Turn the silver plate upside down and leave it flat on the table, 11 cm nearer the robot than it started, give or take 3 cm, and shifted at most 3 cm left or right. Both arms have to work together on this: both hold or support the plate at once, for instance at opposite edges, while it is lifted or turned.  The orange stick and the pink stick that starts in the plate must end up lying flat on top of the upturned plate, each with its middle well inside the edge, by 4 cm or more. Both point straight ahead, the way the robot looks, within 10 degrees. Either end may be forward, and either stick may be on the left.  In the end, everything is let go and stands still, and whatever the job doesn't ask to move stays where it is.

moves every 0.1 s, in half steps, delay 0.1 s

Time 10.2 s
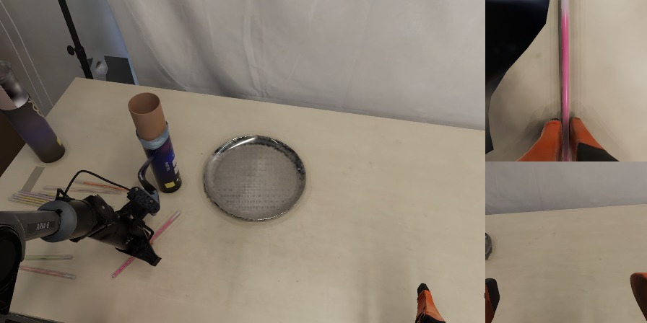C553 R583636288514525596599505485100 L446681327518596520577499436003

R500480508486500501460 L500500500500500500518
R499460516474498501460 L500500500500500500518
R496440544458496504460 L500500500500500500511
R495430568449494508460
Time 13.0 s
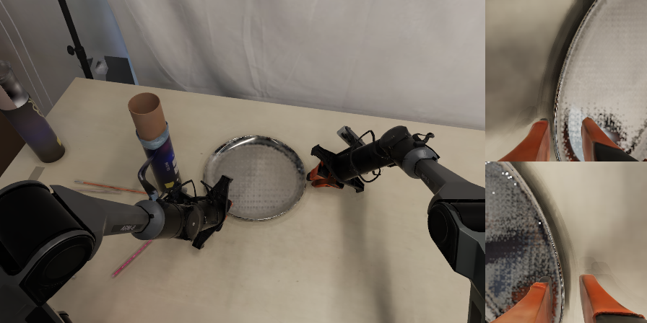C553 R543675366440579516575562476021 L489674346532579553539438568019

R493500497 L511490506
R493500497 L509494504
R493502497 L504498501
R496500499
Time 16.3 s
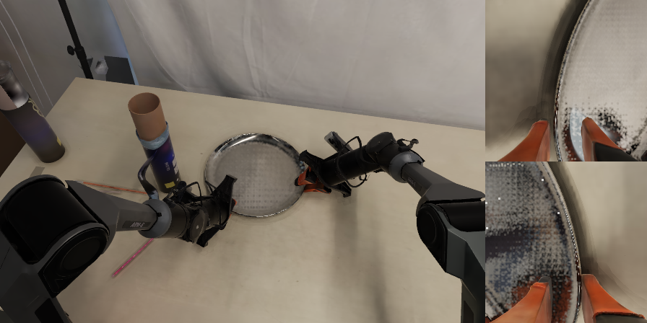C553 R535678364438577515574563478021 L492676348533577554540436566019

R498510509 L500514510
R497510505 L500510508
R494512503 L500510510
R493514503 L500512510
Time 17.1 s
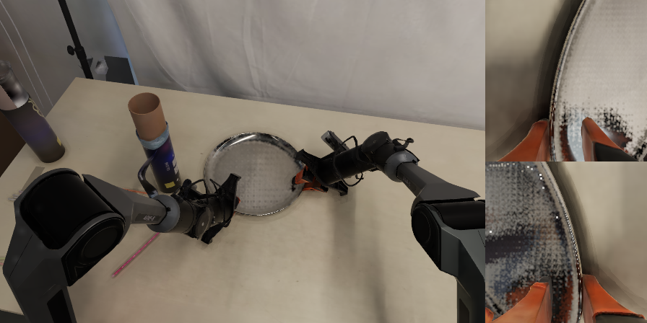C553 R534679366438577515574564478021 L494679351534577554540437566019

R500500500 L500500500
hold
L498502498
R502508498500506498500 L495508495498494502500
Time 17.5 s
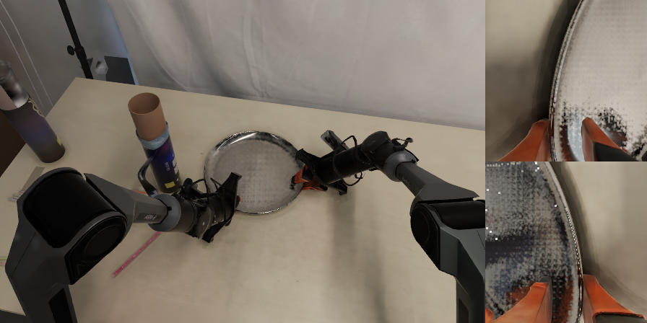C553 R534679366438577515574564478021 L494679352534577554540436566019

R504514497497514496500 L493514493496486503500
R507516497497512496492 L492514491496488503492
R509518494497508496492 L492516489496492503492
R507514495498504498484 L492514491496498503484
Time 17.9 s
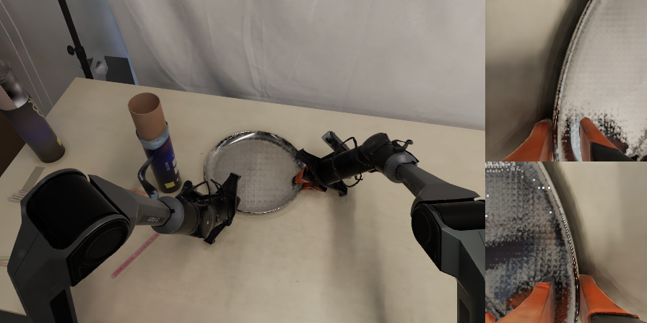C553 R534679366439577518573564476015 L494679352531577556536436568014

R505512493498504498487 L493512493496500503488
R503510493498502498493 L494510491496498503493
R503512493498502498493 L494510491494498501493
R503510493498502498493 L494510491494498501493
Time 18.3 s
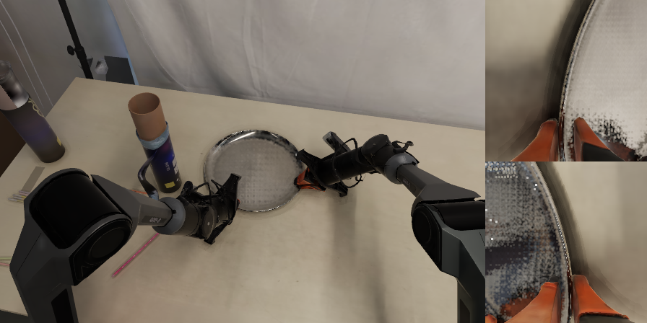C553 R535680367439577519573564475009 L494680352531577557537436567008

R503510493 L494510489
R503510493 L494510491494498501493
R503510493 L494510491
R503508493 L494510491
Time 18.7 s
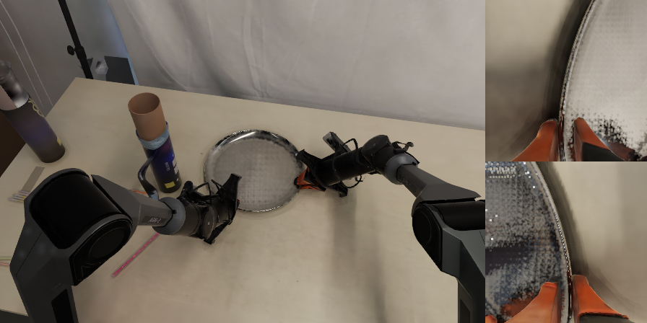C553 R535680367439577519573564475008 L494680352531577557538436567008

R503508493 L494508491
R503508495 L495508493
R501506496 L495506495
R502506498 L495506495
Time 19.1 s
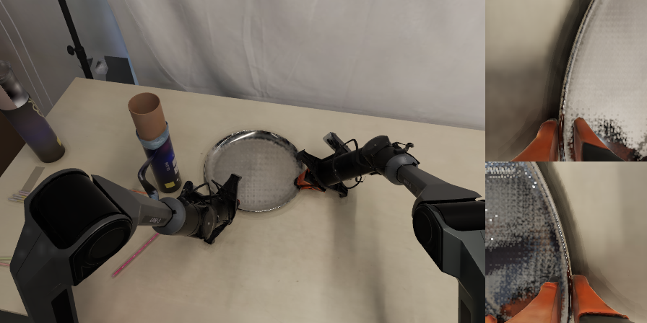C553 R535680367439577519573564475008 L494680352531577557538436567008

R502506498 L497506493
R502506498 L497506493
R502506498 L497506494
R502504498 L495506495
R502504498 L497506494
R502504498 L497506494
R502504498 L497504494
R500504498 L497504496
L499502496
R502504498 L500502498
R502504498
hold
L499502496
L499502496
hold
R520484506502502498493 L520488508505500493493
R540462515508502498493 L540476517512500488493
R559442521512502498493 L556464524519500484493
R575426528518502497493 L574452535525502481493
R582410535524504495493 L582442545533504479493
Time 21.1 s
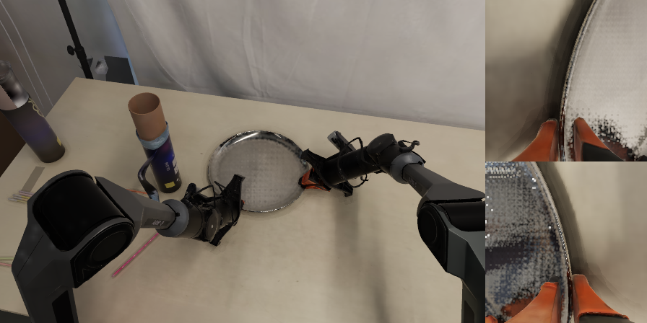C553 R539678366440578519574563475008 L498679351533575557533434567008

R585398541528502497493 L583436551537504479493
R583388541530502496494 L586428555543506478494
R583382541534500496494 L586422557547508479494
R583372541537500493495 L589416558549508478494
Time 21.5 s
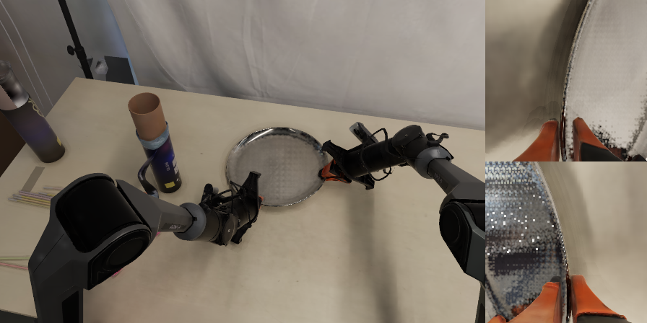C553 R550671368443579523574562475006 L510676353541567562524427564006

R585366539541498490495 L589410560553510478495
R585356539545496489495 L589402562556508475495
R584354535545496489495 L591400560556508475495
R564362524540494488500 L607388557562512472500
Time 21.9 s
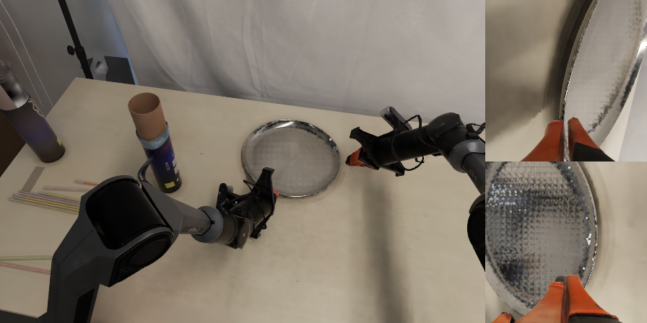C553 R565660372448578534578560480000 L520674357546556569515419556000

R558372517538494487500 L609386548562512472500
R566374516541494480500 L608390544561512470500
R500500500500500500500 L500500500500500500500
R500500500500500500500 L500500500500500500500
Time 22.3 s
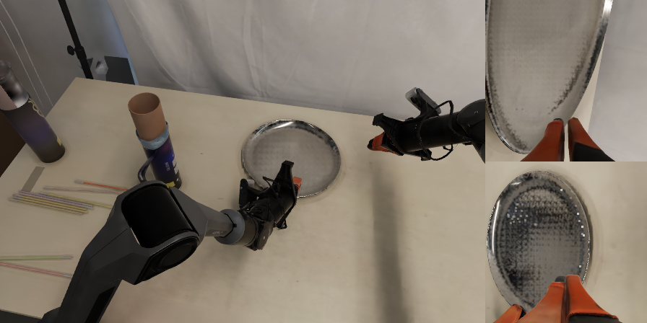C553 R574648372453577543581557487000 L532669361552541574506411545000

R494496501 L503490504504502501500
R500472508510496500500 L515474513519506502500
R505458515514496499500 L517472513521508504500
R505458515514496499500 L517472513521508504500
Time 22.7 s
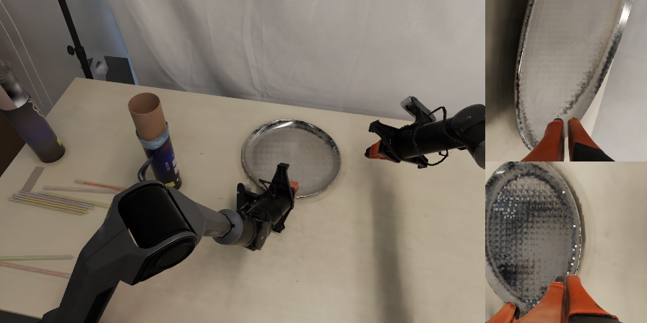C553 R572654370453580538581556482000 L530671360551546573502415552000

R503458516514496499500 L517472513521508504500
R481470518506508499500 L519452515523508502520
R458488516497520496500 L523432516526510499520
R428512516485536495500 L522414528526514507512
R403530515475544495500 L520394541528520517500
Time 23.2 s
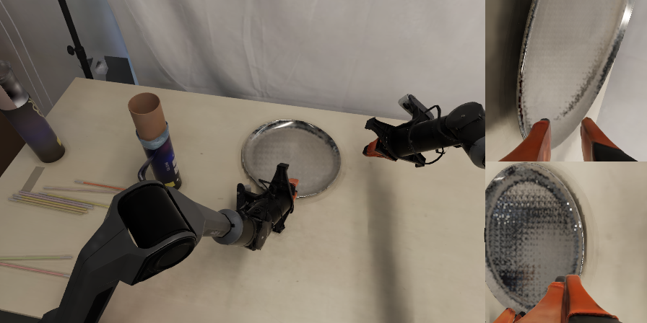C553 R570654372457581539580554476000 L530672360551548572503416554018

R394540512470548494500 L515398554528528527500
R395546514468552494500 L508412562527534536500
R416550516473546495500 L505436556524542538500
R434552515478540494500 L503450548520548541500
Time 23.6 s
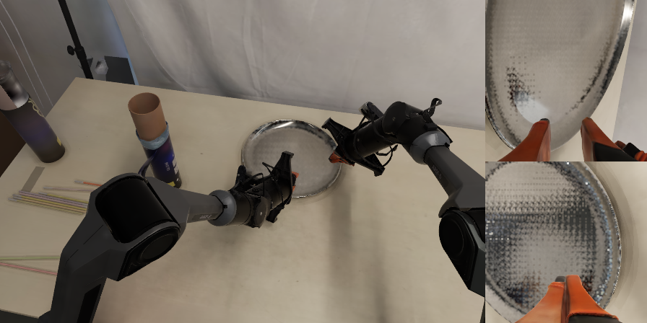C553 R551662373471590532573543446000 L529669363550559563522420556019

R465548509487524496500 L508452541521548537500
R485528505496512499500 L513444538525540522500
R495524507 L515448534534536516500
R498512509 L521446533534528506500
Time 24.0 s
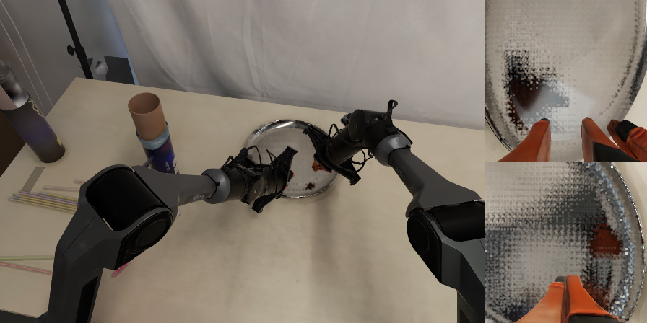C553 R545670373477593527565535433000 L526671365548572550548431554019

R498506509 L527442534532524498500
R497500505 L528442531529520494500
R495498505 L532444528527518493500
R495496505 L534444526527520493500
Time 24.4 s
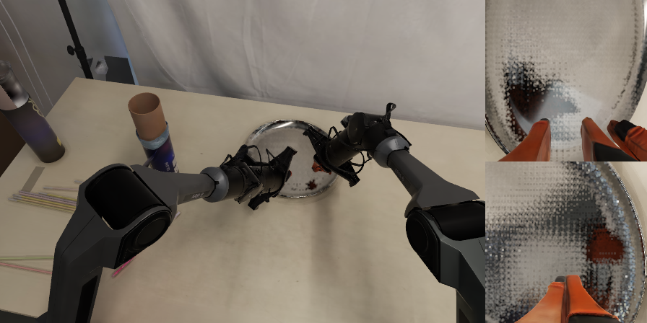C553 R545672373477593528565536433000 L525671366546572551552431550019

R495496505 L533444524525520493500
R497496505 L533448522523518492500
R496498503 L528456517519514490500
L520468510511508492500
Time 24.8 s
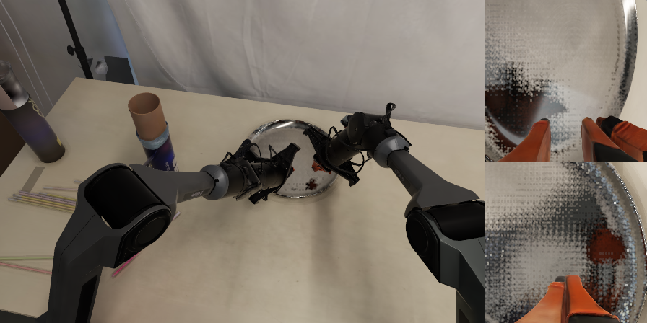C553 R545672374477593529565536433000 L527668368550568553555428542019

L511480504505504495500
L504488501
L502492500
L502496500
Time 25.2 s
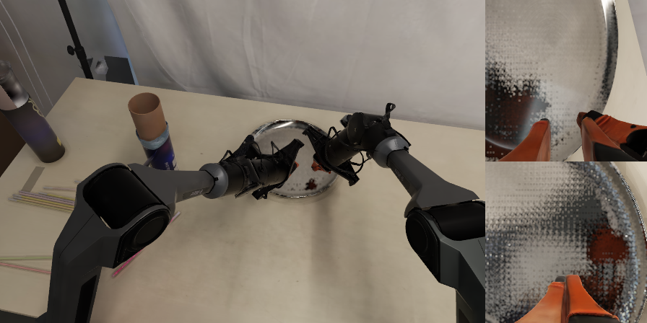C553 R545672374477593529565537434000 L529665369553565554554425538019

hold
hold
R502532487493502503500 L486522489498504509500
R502532487493502503500 L486522489498504509500
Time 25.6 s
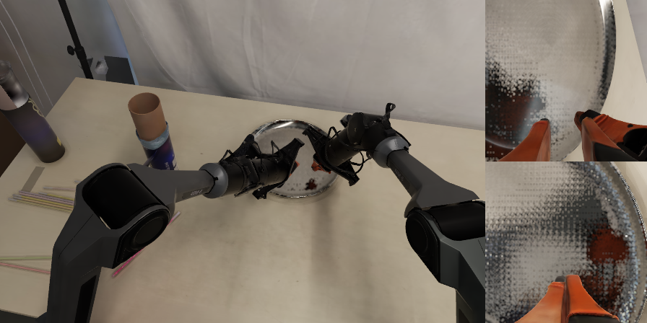C553 R545672374477593529565537434000 L529664369553565554553424538019

R502526489494502501500 L488520490498502509500
R505514495 L491516494
R504504499 L491514496
R504502499 L491514496
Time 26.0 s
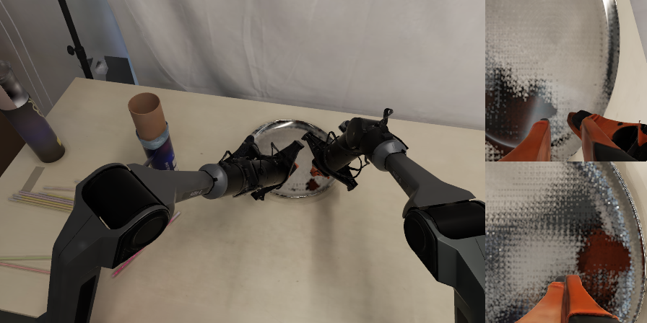C553 R545675373476593527565535433000 L528665368553566554555425537019

R504502499 L491514496
R504502499 L491512496
L491512496
L495508497
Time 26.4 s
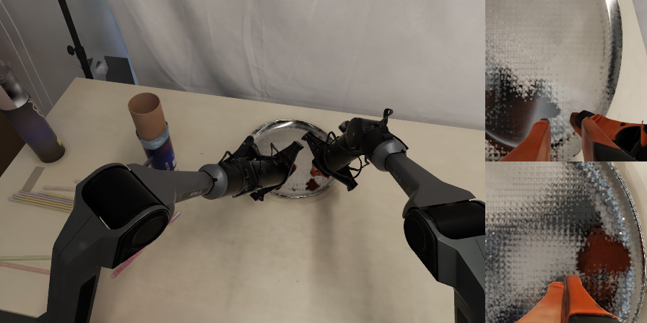C553 R545675372476594527565535433000 L528666368552567554556426537019

L498504498
hold
hold
R515518481494502503500 L489518488505516505500
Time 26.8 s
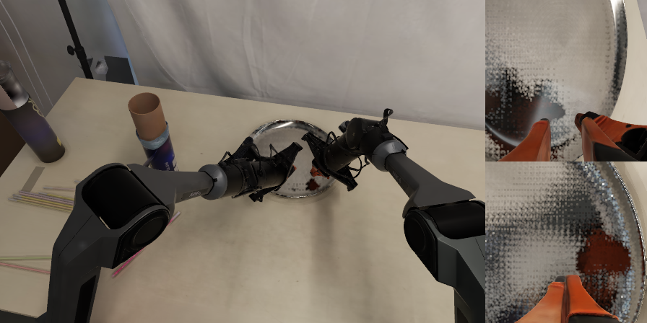C553 R545675372477594527565535433000 L527667368551567553557427538019

R515520481 L489518488505516505500
R510510488 L495510493505514503500
R500492500 L504494499504506497500
R495486505 L508490500
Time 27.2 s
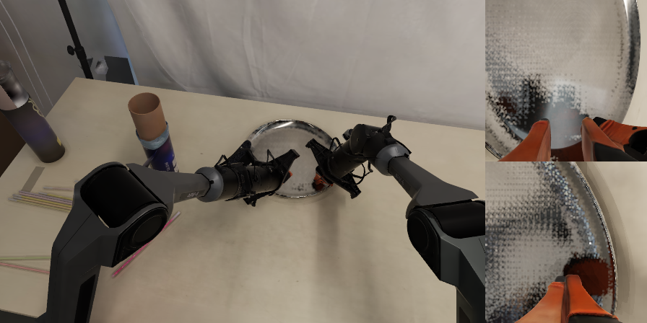C553 R547679369476594523563533430000 L525670366551569551562429533019

R495488505 L506492501
R495486505 L506492501
R496488503 L504494501
R496490503 L502494502
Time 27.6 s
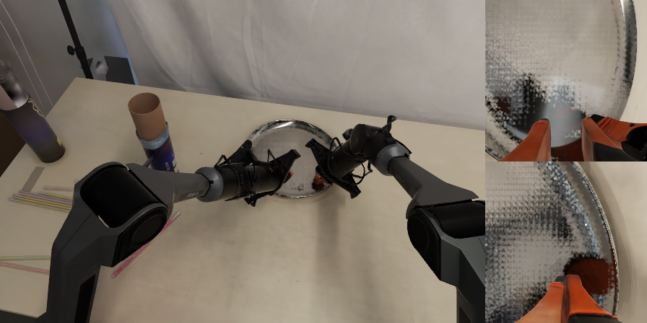C553 R547679370476594523563533430000 L526669366553568551562428532019

R498494502 L500496502
hold
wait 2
R502510491 L486498501502494520500
R505520483498502500500 L469498500501488538500
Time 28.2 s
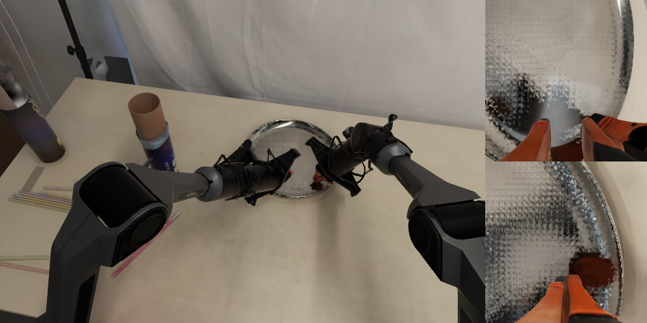C553 R547678370476594524564535431000 L525669366553568551562428532019

R515518473 L465496501500498545500
R513510481 L475494497499508535500
R520504478 L482494493494522530500
R532504463 L488494490486534523500
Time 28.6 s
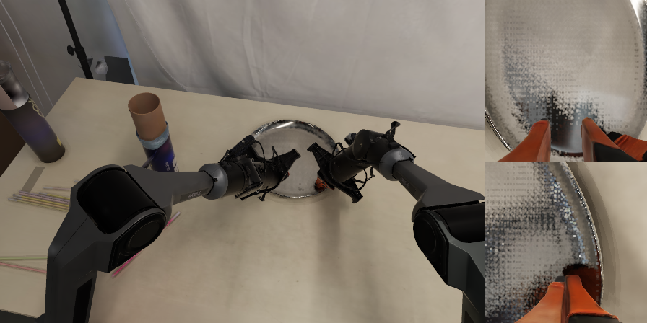C553 R548680367475594525563535431000 L521668366538577551575442532019

R545506449 L492492489479542518500
R553508439 L499492484473550507500
R557512434 L508492480469554498500
R556514432 L512498479471554489500
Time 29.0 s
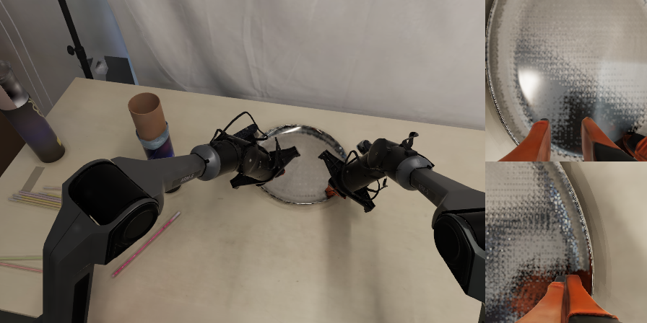C553 R554678359475593526563536431000 L519666365541584534585450519019

R554516431 L514504477471552485500
R553516429 L514506477474546481500
R553516429 L512504479478544480500
R552518429 L511502482482536479500
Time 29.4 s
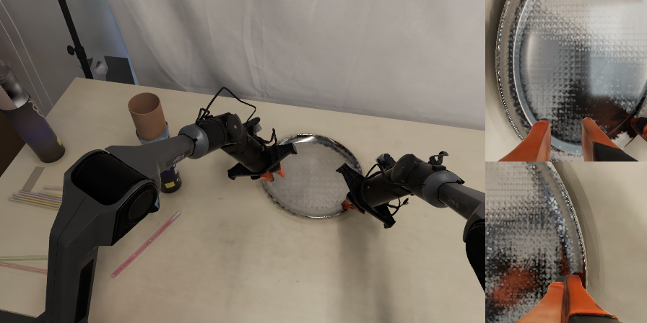C553 R562677350475593527562537431000 L520665364555583510583445505019

R550520429 L509500484486530482500
R539520439494498499500 L510500486489518488500
R531520449494498499500 L508502488493512493500
R518520464494500499500 L506502491495506497500
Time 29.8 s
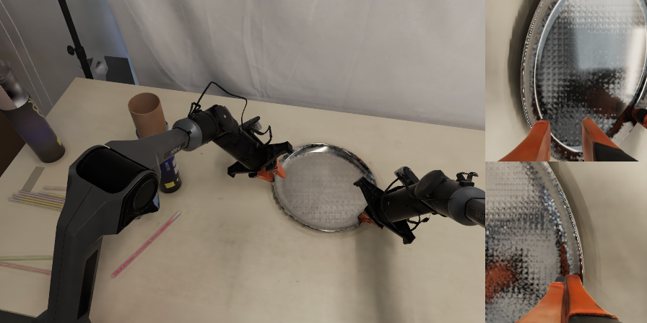C553 R569677341475593528563537432000 L521665363562578498578438498019

R509520474494500499500 L506502491496506499500
R504518481492500500500 L505504493496504499500
R504520481492500502500 L505504493496504499500
R504520481492500502500 L505504493
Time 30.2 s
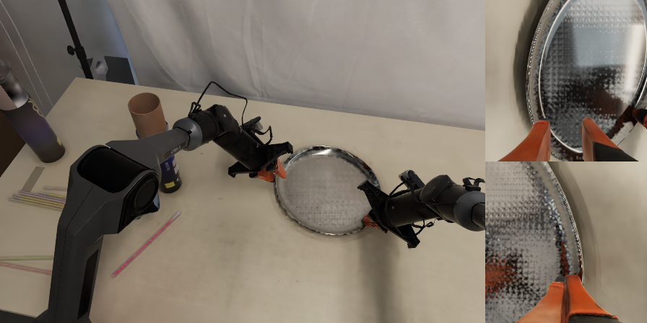C553 R571677340475593528563538432000 L521665362563578497578437497019

R502518481492500502500 L503502495
R503518483492498500500
R501516484492498500500
R501516485494500499500
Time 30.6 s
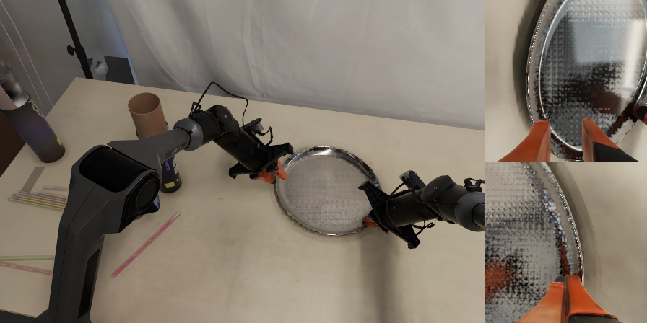C553 R571677339475592529562538431000 L521666362563578495578437497019

R502482502504498499500 L500508498500496498500
R503446516516498499500 L497518496500492498500
R519440527518480507520 L493526495500490500500
R534438540519462517520 L491530498502488502500
R540462541517454525513 L492524500502488502500
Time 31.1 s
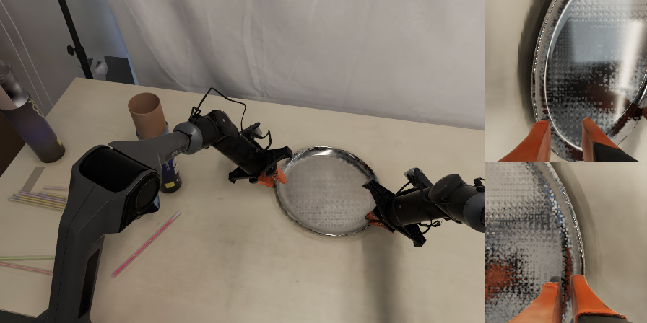C553 R573673340472591531565541436013 L521668360564577495577436500019

R537488534515454528500 L492518502504488501500
R527506523514462528500 L492514502504490501500
R520508519513468526500 L492510502504492501500
R514500518514478520500 L494506501504494501500
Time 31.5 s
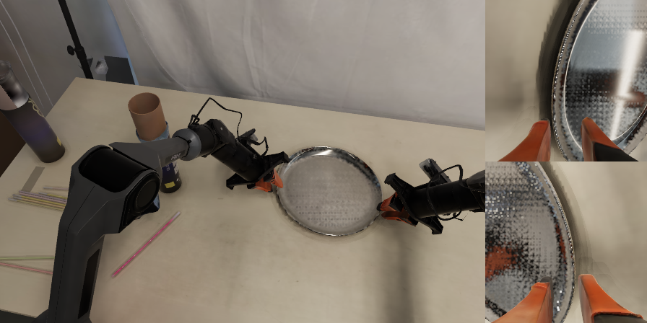C553 R581673343452584527570555454020 L520672360563577499577437504019

R510494519513484516500 L494504501504494501500
R503488518510490508500 L496500501
R499486516509494504500 L498496500
R497484517507498503500 L498496500
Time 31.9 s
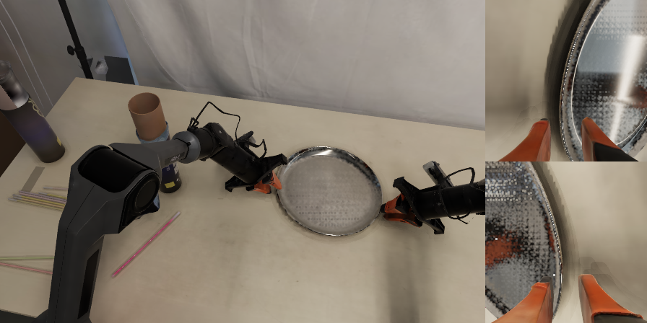C553 R583675344444579525569561462020 L519674360563578500577437506019

R497484517507498503500 L498496500
R499486515507500503500 L498496502
R499486515
R498488513
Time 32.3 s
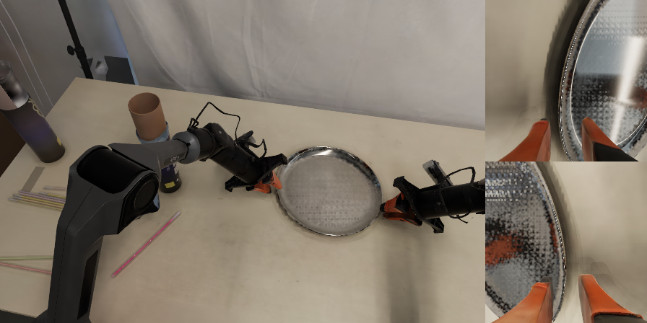C553 R582674344443578526569562463020 L519673360563578501577437506019

R500490508
R499494504
hold
hold
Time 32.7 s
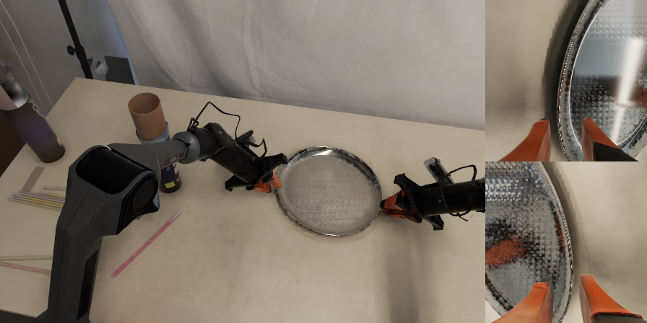C553 R582673345443577527568564464020 L519673360563578502577437505019

hold
R496504503 L504506499
R493508505 L508510500
R493510505 L509510502
R491514506 L511514502
R489518506 L513516506
R491516508 L511514506
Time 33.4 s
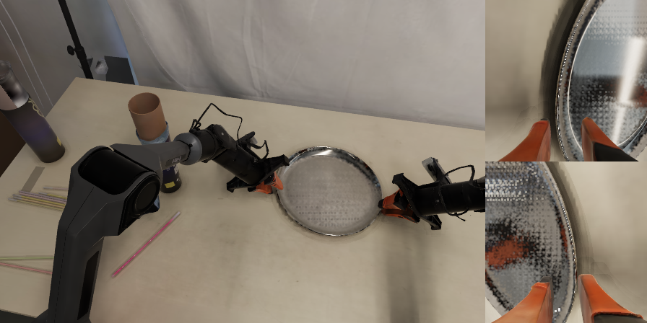C553 R581674346442577527568564464020 L520674360563578502578437505019

R491518508 L514514508
R491520508 L514514508
R491520508 L514512508
R491520508 L515514505
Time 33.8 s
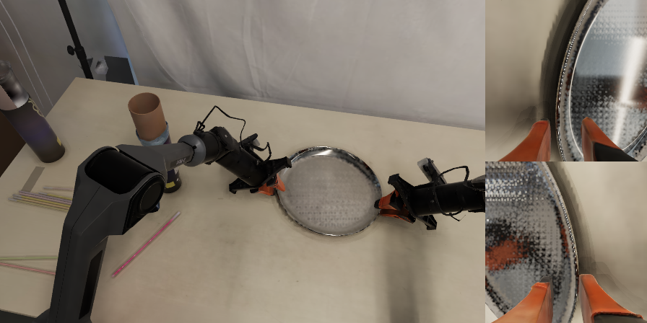C553 R580676347442577527568564464020 L521676360562578502578438505019

R489518508 L516514507
R489516506 L516512507
R489516506 L516512507
R487518507 L518512507
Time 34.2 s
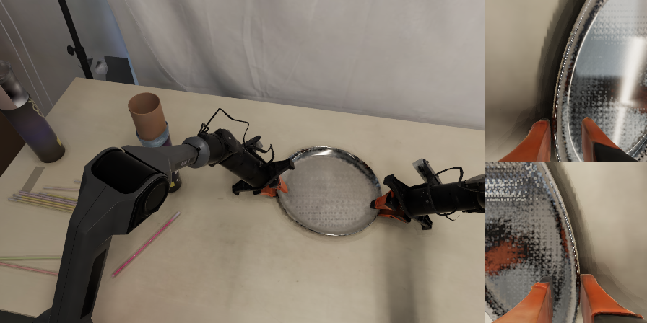C553 R578677348442577528568564464020 L523678360562578502578438505019

R487518507 L516512507
R489520506 L515514505
R489522504 L515516505
R491520504 L513514506
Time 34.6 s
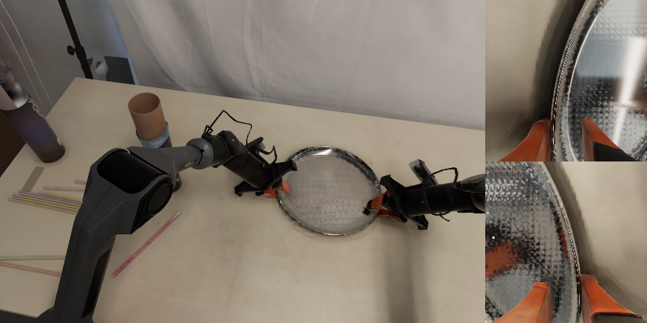C553 R577679348442577528568564464020 L525679360562578502578438505019

R500500500500500500500 L500500500
R500500500 L500500500
hold
R496502499
R496502499
R497508494 L498506498
R496512491494498499500 L498508498
R500514490494498499492 L495510497498502498493
